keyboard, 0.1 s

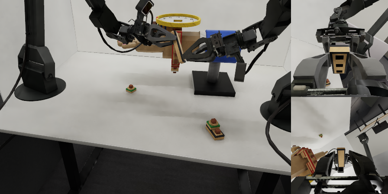R 131 246 637, -89 42 17, -38 -48 -79, 47. L 78 212 686, 90 3 -44, -37 -47 -80, 31. Camera 476, 0 52 86, 100 0 0

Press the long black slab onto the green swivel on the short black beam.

R> a1 f1 w1 L> x31
